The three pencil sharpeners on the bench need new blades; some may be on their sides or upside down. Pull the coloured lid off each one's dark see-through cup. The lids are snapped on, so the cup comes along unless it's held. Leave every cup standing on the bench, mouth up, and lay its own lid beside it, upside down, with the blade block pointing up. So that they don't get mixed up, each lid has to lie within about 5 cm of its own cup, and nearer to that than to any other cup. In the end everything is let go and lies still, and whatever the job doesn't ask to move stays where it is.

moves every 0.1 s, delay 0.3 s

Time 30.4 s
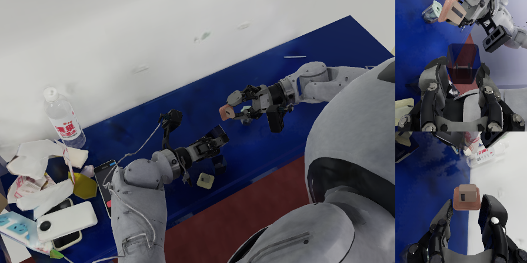C556 R522690393405521476470415544043e652654377 L517687367578524558545414476040e485644259

R486514499488506489490 L474515510509498514490e506506506
R486515500488507489490 L477516512508497514490
R486515500487507489490 L478517512508497514490
R486515498487507489490 L483516511509497513490
R486515500487507489490 L485516510508497513490
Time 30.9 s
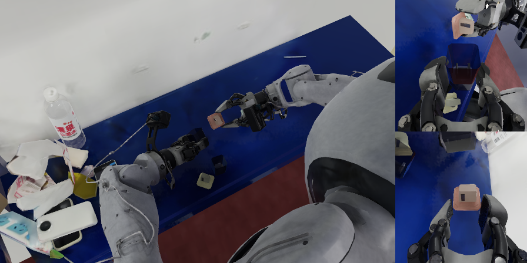C556 R515698391409536480460437566043e644659373 L504696371567535565568434466040e486645260

R488513499487507489490 L489514509508498514490
R489512500487508489490e480504499 L492512509509498514490
R491511500487508489490e482501503 L495510508509497513490e500500496
R493512500488506488490 L496510506508497513490e497498495
R494509499487506488490 L498509503507499515490
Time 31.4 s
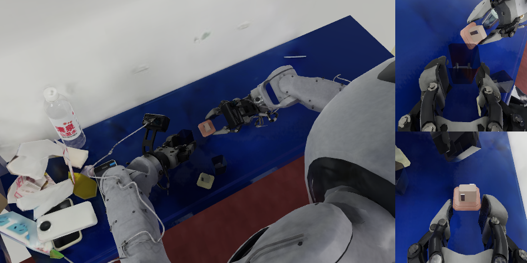C556 R509706389416550480459465584043e632664367 L495705376554541574584461461040e489648262

R494506500487507489490e482499505 L498506504508499514490
R495505501489506491490e489496512 L500506503507499512490
R498508502492504491490 L500506503506499510490
R498508502496503495490 L501505503503499505490
R497505500 L501505502
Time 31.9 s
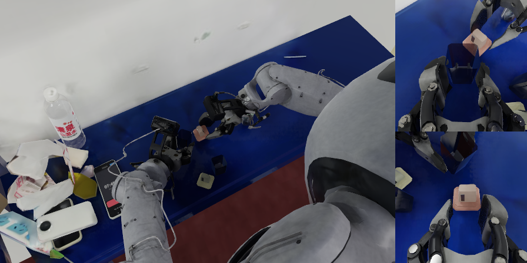C556 R505711388425561475465495594043e623665367 L493710379540542582591490461040e490648260

R498506500e503495513 L500505503
R498507500e503494516 L500505503
R501508502 L500504504
R500507501 L501504504
R500505501500500499520 L500502503501500500523
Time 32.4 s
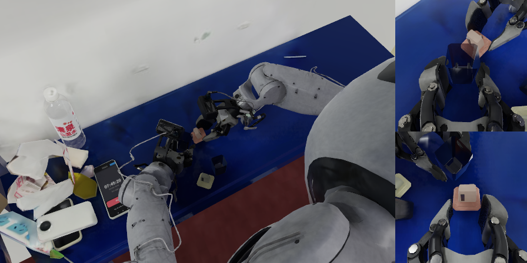C556 R503713388427563474468502595043e620664371 L493713380536541584592498461040e491649260

R500503501500500499520e500498505 L500499502501500500523
R500501501500500500517 L499499501500500500520
R501501502 L499499501500500500505
R502502502 L499498502
R502502502
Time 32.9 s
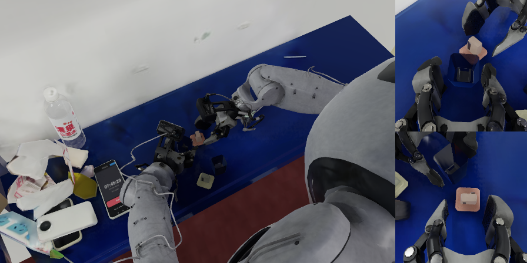C556 R503715387427564474468502595059e620663373 L493714381536541584592498461059e492650262

R502502502
R501502501
hold
hold
hold
